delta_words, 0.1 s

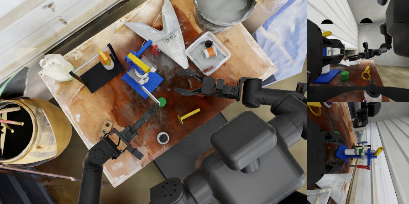R 108 1108 236, -96 19 20, 20 0 98, 64. L -2 1042 99, 69 0 72, 0 100 -1, 26. Camera 1210, 0 99 12, 100 0 0

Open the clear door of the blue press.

R right 0 tipaway 0 open 1 L left 12 up 1 near 1 cw 1 close 10
